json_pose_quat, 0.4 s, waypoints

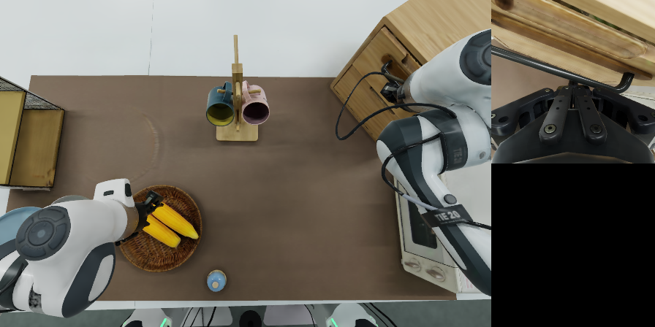R 731 -407 243, 25 -36 -90, -58 -80 16, 0. L 438 289 122, 0 0 -100, 83 -56 0, 64. Camera 486 14 758, 16 -1 -99, -1 -100 1
{"right": {"position": [0.731, -0.407, 0.243], "rotation": [0.140, 0.932, -0.283, 0.177], "gripper": 0.000}, "left": {"position": [0.438, 0.289, 0.122], "rotation": [0.000, 0.884, 0.467, -0.001], "gripper": 0.064}}

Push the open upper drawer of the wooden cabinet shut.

{"right": {"position": [0.743, -0.417, 0.247], "rotation": [0.136, 0.934, -0.277, 0.180]}, "left": {"position": [0.439, 0.289, 0.121]}}
